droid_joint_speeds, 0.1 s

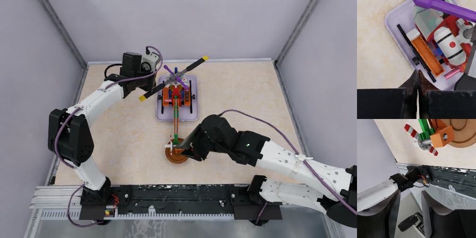R joints 57 59 47 -30 -4 93, 134 -13 201, 34 67 -66, -41 -53 -74, 34. L joints -20 103 83 -18 10 9, 459 112 168, 66 -43 -61, -55 -84 0, 0. Camera -114 -18 855, 49 2 -87, 0 -100 -2

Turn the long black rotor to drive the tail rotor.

[0.00, 0.00, 0.00, 0.00, 0.00, 0.00, 0.61, -0.33, -0.24, -0.27, 0.04, -0.31, -0.20, 1.00]
